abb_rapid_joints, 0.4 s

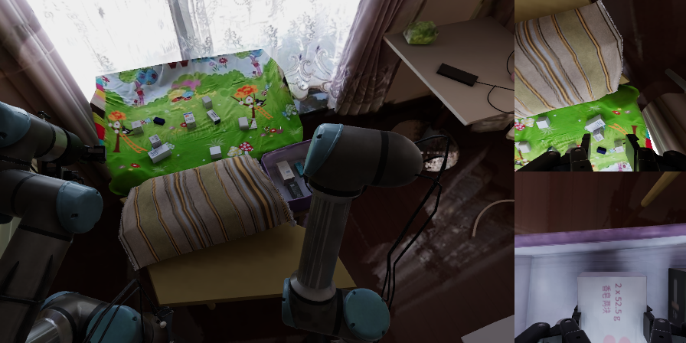R joints 75 -56 113 -147 -90 -31, 566 -323 63, 0 0 -100, -28 96 0, 60. L joints 72 -125 112 -102 -82 -15, 377 360 542, 45 0 -89, 2 100 1, 41. Camera -129 -37 1179, 57 -3 -82, -6 -100 -1
T_ROB_R: MoveAbsJ [74.5,-56.4,113.1,-146.7,-90.1,-31.2], vmax, fine, tool0;
T_ROB_R: g_MoveTo 60.3;
T_ROB_L: MoveAbsJ [71.6,-125.2,112.2,-102.4,-81.8,-15.0], vmax, fine, tool0;
T_ROB_L: g_MoveTo 40.6;

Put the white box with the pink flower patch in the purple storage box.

T_ROB_R: MoveAbsJ [74.2,-53.6,113.5,-150.0,-90.1,-31.5], vmax, fine, tool0;
T_ROB_R: g_MoveTo 77.2;
T_ROB_L: g_MoveTo 40.2;
